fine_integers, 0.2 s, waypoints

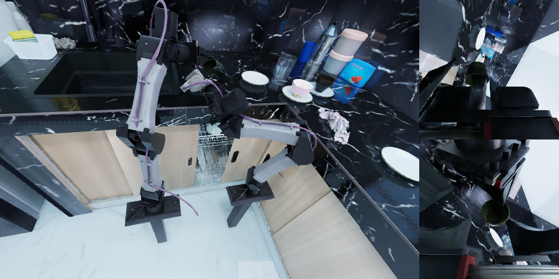R 282 -33 117, 89 13 43, -28 -59 76, 86. L 295 -19 167, 56 -77 -31, 42 -6 90, 6. Camera -331 150 416, 65 -24 -72, -22 -97 11
28247,-3282,11746,11600,7466,19911,8642,29494,-1901,16709,16905,8565,2188,569

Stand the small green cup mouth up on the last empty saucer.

28770,-3458,13669,11497,7113,20411,8698,29488,-1892,16709,16898,8512,2238,0
